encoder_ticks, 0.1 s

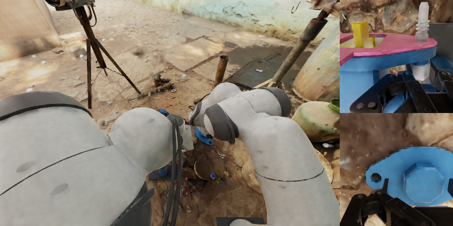R joints 23 56 -16 -106 31 155 43, 586 -270 45, -3 -2 -100, 86 51 -3, 88. L joints -76 31 30 -134 -31 161 -114, 387 -14 173, 6 3 -100, -100 -4 -6, 29. Camera 60 -12 919, 64 1 -76, 1 -100 -1
2306,2689,1863,846,2397,3813,2535,88,1187,2405,2385,521,1690,3874,755,29

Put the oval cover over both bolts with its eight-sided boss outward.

2285,2730,1880,887,2408,3834,2528,88,1187,2405,2385,523,1689,3874,755,0
